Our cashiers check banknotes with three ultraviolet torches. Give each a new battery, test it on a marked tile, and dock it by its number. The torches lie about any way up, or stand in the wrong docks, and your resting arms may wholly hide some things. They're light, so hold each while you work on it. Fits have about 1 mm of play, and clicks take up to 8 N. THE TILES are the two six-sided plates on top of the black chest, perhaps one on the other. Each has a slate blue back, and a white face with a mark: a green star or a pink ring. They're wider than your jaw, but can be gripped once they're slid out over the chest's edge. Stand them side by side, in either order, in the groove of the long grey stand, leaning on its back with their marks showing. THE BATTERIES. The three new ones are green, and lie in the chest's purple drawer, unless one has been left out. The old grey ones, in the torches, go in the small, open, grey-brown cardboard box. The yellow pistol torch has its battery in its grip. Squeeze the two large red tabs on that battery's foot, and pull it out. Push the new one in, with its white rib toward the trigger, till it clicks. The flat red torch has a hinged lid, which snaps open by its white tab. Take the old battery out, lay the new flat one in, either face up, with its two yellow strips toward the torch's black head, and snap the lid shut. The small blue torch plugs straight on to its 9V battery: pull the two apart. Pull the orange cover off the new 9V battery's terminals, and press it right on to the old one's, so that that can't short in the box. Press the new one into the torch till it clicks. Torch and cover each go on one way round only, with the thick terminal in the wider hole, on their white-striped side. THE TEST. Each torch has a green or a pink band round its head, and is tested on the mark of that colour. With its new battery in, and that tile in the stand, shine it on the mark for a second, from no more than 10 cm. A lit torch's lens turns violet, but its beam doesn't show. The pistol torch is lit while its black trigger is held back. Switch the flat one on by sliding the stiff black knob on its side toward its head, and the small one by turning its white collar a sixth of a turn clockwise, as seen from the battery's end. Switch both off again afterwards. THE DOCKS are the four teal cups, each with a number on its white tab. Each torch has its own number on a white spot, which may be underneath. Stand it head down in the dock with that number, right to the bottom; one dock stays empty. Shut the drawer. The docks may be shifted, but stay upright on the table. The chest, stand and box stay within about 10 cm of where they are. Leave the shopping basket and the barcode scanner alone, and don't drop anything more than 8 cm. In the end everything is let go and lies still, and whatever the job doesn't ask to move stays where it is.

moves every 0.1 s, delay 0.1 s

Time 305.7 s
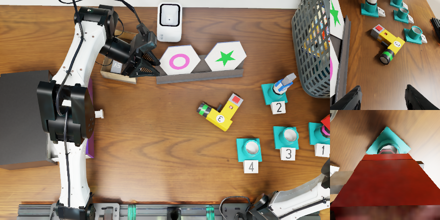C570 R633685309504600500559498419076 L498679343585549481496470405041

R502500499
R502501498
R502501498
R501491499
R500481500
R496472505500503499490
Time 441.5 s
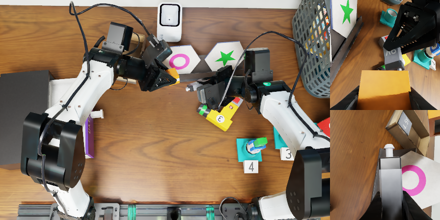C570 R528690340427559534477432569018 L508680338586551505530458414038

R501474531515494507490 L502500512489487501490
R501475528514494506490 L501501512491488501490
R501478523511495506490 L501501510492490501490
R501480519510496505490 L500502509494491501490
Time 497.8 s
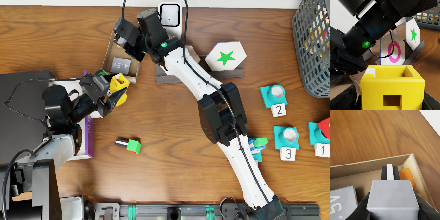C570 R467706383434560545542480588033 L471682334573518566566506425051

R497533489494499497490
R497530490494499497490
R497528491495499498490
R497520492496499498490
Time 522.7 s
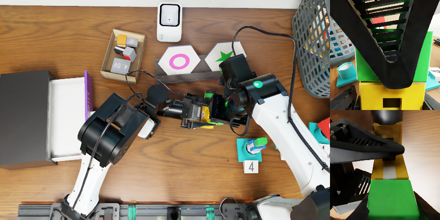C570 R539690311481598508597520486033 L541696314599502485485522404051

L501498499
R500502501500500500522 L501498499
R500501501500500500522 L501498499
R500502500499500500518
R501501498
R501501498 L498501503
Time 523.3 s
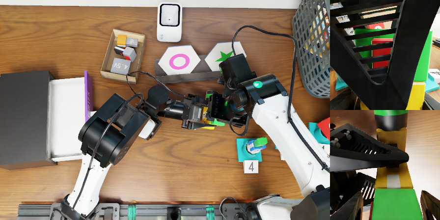C570 R539690312481598509597520486053 L542695313599501483484524404051

R501501498 L498501503
L499501503
hold
hold
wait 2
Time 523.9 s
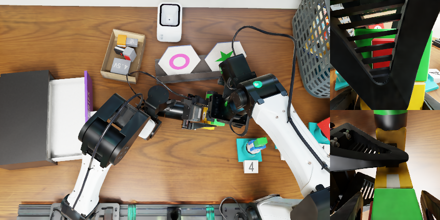C570 R539691311481598508597520486053 L542696312599501483483523404051

hold
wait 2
R502486500
R504474499
R507461502505499500500
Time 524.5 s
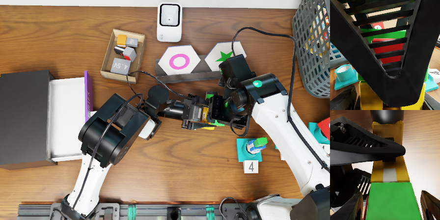C570 R540689309482598505597518486053 L542696312599502483483523404051

R512457505508498499500
R524460504512497496500 L508497511495498502490
R533462504517495494500 L517494522490496504490
R531470503517495494500 L517491522491496503490
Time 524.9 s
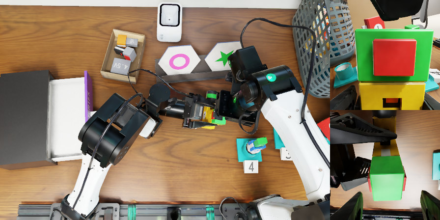C570 R544680309484598507598517487053 L543696314599503483483518403051

R532482501516493492500 L520489525490494503490
R533494499515493491500 L521491527488493504490
R534502497513494490500 L523491528488493504490
R525502497509495492500 L517494519492495502490
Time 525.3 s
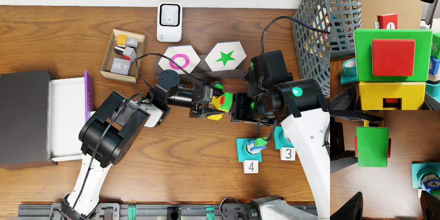C570 R552675309488597520599513493053 L548693322599506487486507401051

R520504498508495493500 L515499515493495503490
R519508499507496494500 L514503513492496504490
R519509497507497494500 L515502513493496503490
R517506497506497494500 L513499512495497501490
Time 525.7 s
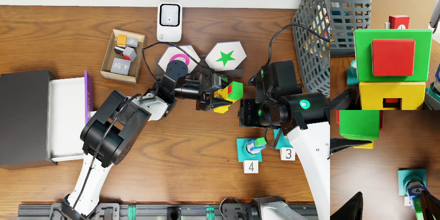C570 R559678309494596528600507498053 L553691329599509491491496400051

R514504497506497495500 L511500510495497501490
R512503498506498496500 L510502508495497502490
R512503498505499496500 L509503507496498502490
R511503499505499497500 L510502507497498501490
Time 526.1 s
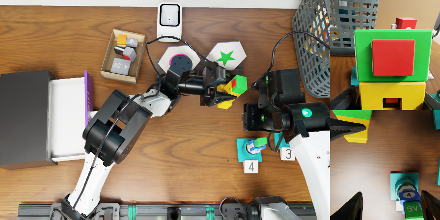C570 R563681308496595531600504501053 L555690333599510493494491401051

R511503499505499497500 L509502507497498501490
R510502498504499497500 L508503505497498501490
R507500498504499497500 L507503502
R505498500503499498500 L506503500
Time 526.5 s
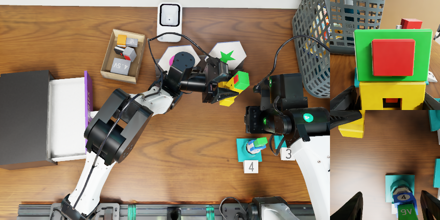C570 R565682308498594533600502502053 L557689335599511495496488401051

R504497500503500498500 L505504500
R504497500503500499500 L505504500
R504497500503501499500 L505504500
R503498500 L504503499
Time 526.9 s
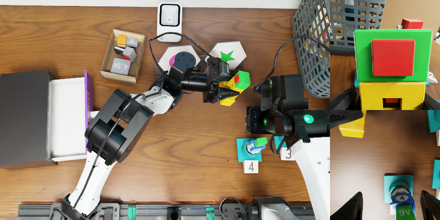C570 R565682308498594534600501503053 L557689335599511495497487401051

R502499500 L502501499
hold
hold
hold
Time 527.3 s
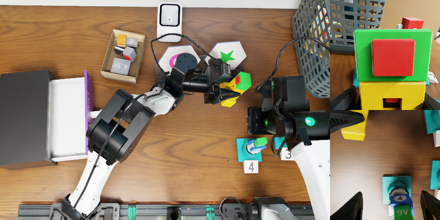C570 R566682308499593536600500502053 L558690335599512495497487401051

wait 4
R495497497502492498509 L495500496494500505490
R490495495504484496509 L490499491487499510490
R486492493505478494500 L486492487484498512490
R483492493505474493500 L485476485487497510490
R482493492505473493500 L483470483488498509490
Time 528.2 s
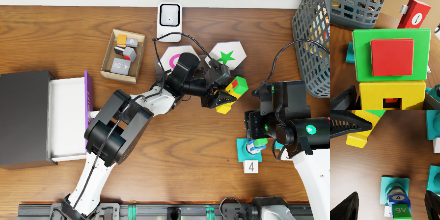C570 R564680307498591540599496515061 L556697333596526493502467406051

R482494492505473492500 L482475482487498509490
R481493492505472492500 L482484481485498510490
R481493492504472493500 L483486481484498511490
R481494492504472493500 L484483482485498511490
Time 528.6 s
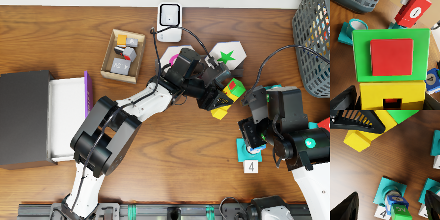C570 R559677304493589545591487540061 L551695327591540490512449415051

R480494491504472493500 L486477485486498509490
R479494490504471493500 L488470488488498507490
R479494489504471493500 L488469487487498507490
R479494488504471493500 L488471487487498507490
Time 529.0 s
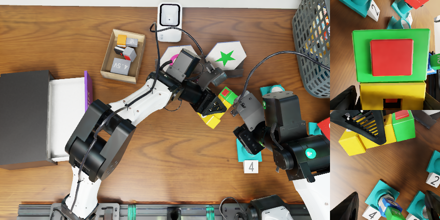C570 R555674303489586549576476560061 L545696321583553482526434429051

R478494488503471494500 L488473487486498507490
R478494488503471494500 L487474487485498508490
R478493489504471494500 L487475487485498508490
R477490489505471494500 L487478488485497507490
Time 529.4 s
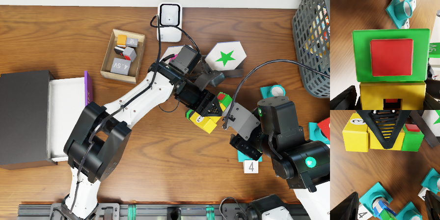C570 R551673300483585549555467577061 L540693316574561472540427445051

R477489489505470494500 L487484488483497508490
R477488489505470495500 L486488487481496510490
R477485490505470495500 L487492488480496510490
R476483490506470496500 L486497488479496511490
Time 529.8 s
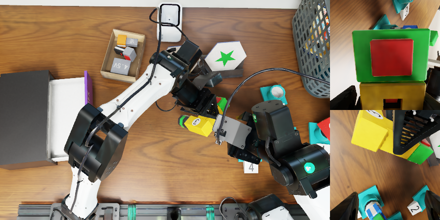C570 R546672297477585547529460587061 L536688311566565463552425459051

R476483490506470496500 L485499488479496511490
R476484489506471495500 L486499488479495511490
R476484489506470495500 L486497488479495511490
R476484490506471495500 L491498493485496507490
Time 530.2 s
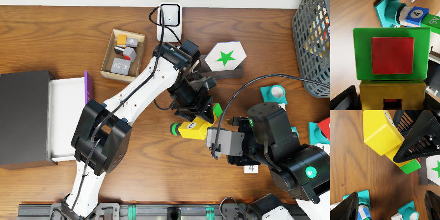C570 R541669294470584545502453588061 L531688306556566451565427477051

R477485490505471495500 L496499498491497502490
R476487490505471495500 L499499500494497500490
R476487490505470495500 L498498498494497499490
R481489491503478497500 L498499498494497499490
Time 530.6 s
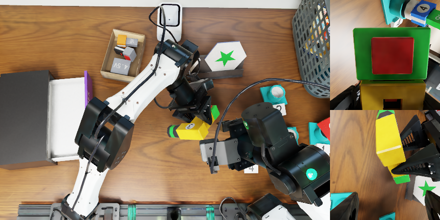C570 R536666292465584542475449582061 L530688305554566448568429482051

R483495495502484499500 L498499497494498499490
R484499497500488500500 L499499497494498499490
R484502499500490501500 L501499497495499499490
R484504499499491501500 L501500497497499499490
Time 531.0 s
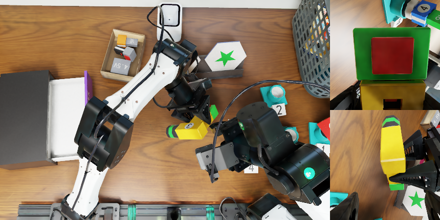C570 R533665291462584540462447576061 L529688305555565447569429485051

R485506497498492500500 L501499498
R486510496497492499500
R487511497497493500500
R490509497497494500500
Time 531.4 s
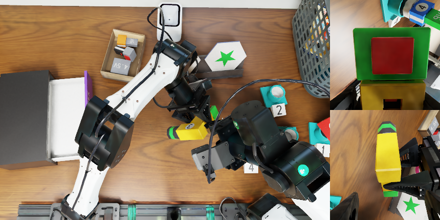C570 R530665292460583539458445573061 L530687305555563446569428487051

R491507496496495500500
R491505495496496500500
R492504495497496501500
R492503495497497501500
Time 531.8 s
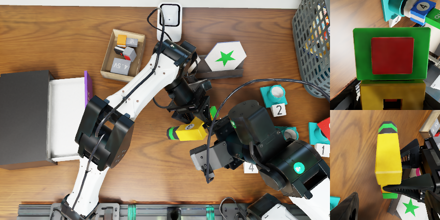C570 R530667292460583539456446572061 L529688305555563445569429488051

R493503496497497501500
R494503496497497501500
R496502497498498501500
R497500498
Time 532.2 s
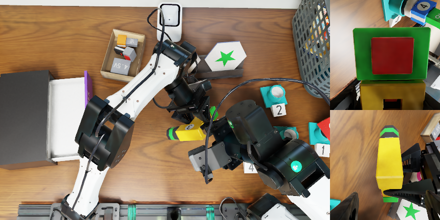C570 R528667292459584536455447572061 L529688304555563445569429488051

hold
hold
hold
hold
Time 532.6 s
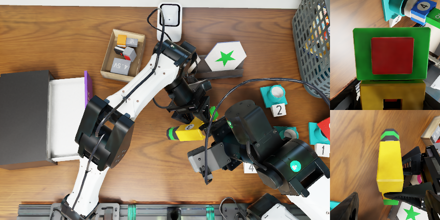C570 R528667291458584535454447572061 L529688304555563445569429488051

R499509507500498502500
R497517512500497504500
R499518510499497503500
R498517507499497502500
R495514507
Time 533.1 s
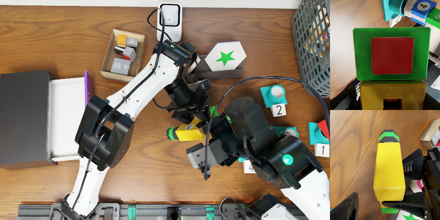C570 R526672294454582534454445570061 L529688304555563445569429488051

R496515506
R499511504
R499508503
R497507503
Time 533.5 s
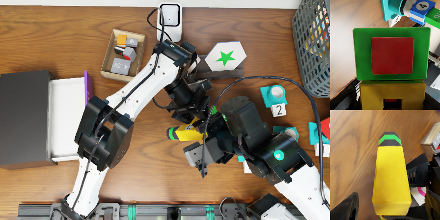C570 R524676296453582533453445569061 L529687304555563445569428487051

R497509503
R497510502
R497509502
R497509503
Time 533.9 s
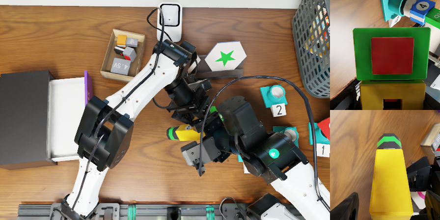C570 R523678297452581533453444568061 L529687304555563445569429487051

R499507503
R502505502
R503503502
R503502502
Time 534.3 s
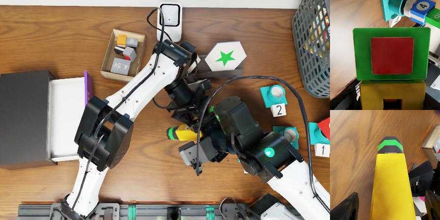C570 R522679297452581533453445569061 L529687304555563445569429487051

R503502502
R503502502
R503501502
R502500502
R501500502
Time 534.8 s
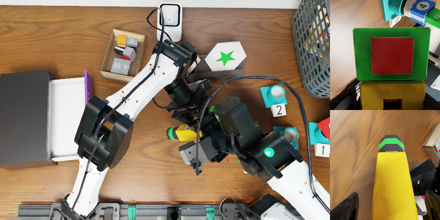C570 R522680297453582533454445570061 L529687304555563445569429487051

hold
hold
hold
hold
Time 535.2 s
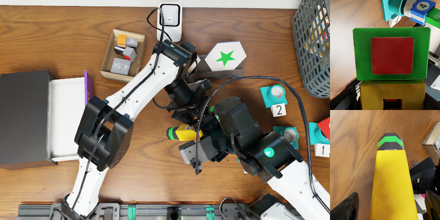C570 R522680297453582534454445570061 L529687304555563445569429487051

R500500500500499500460
R500500500500499500460
R500500500500499500460
R501501499499499500465
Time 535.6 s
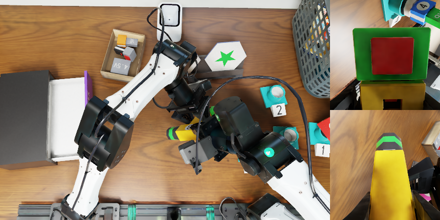C570 R522679298453581534454444570035 L529687304555563445569429487051

R500501499499499500465
R500501498499499500465
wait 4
L500500500500500499524
L500500500500500499524
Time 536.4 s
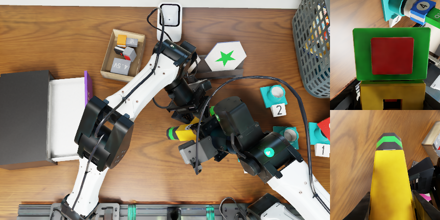C570 R522680298453581534454445570036 L529687304555563445569429487053

L500500500500500499519
R497494503503500502490
R498492504503500502490 L499503501
R498492504503500502490 L499503501
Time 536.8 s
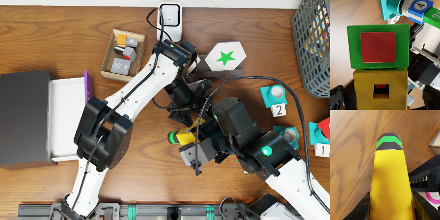C570 R523682296454584531452448571036 L529687304556563446568428487074

R498492504503500502490 L491494509502500499500
R498492503503500502490 L483485517505500497500
R499494502 L485484517506501497500
R500495501 L480486521510496500500
R500495501 L474490520511492504500
